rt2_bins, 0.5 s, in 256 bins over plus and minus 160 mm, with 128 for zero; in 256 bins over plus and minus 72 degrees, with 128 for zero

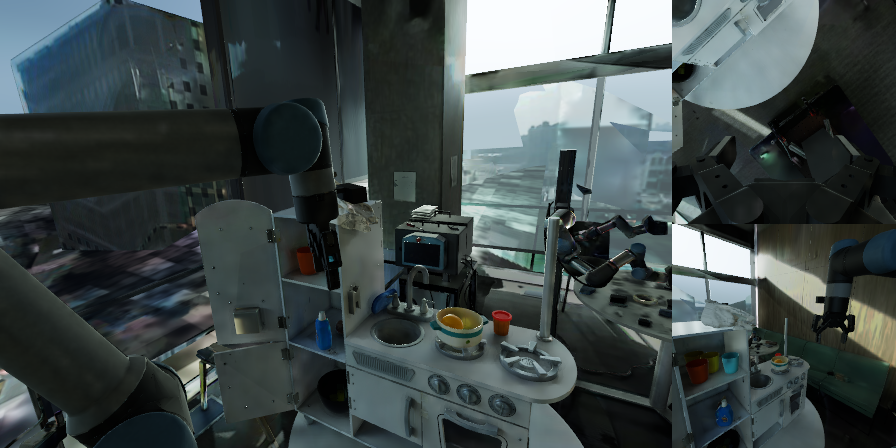R 341 -4 351, 3 -5 -100, -59 -81 2, 85. Camera -84 -367 585, 77 60 -24, 60 -80 -7

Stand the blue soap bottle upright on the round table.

0 182 146 99 116 132 176 0
